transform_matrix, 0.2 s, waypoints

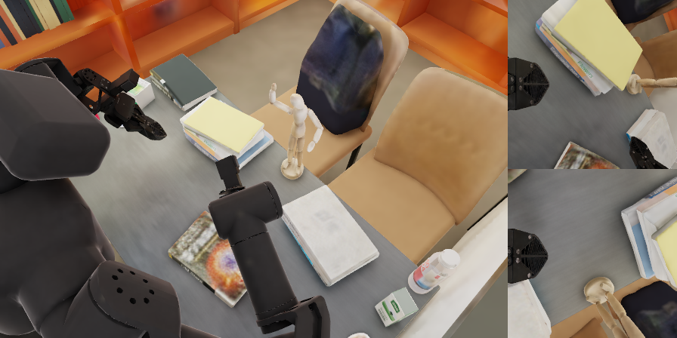R 428 -52 92, 53 23 -81, 80 -45 40, 0. L 318 271 167, 47 -45 -76, -66 -75 3, 0. Camera 90 -401 981, 36 42 -83, 76 -65 0
right matrix: 0.274 0.801 0.532 0.428 0.862 -0.450 0.232 -0.052 0.426 0.395 -0.814 0.092; gripper: 0.000
left matrix: 0.580 -0.663 0.474 0.318 -0.487 -0.748 -0.450 0.271 0.653 0.030 -0.757 0.167; gripper: 0.000

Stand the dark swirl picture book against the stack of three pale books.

right matrix: 0.065 0.914 0.402 0.436 0.962 -0.165 0.218 -0.041 0.265 0.372 -0.890 0.088
left matrix: 0.549 -0.760 0.348 0.305 -0.589 -0.647 -0.484 0.247 0.593 0.061 -0.803 0.151
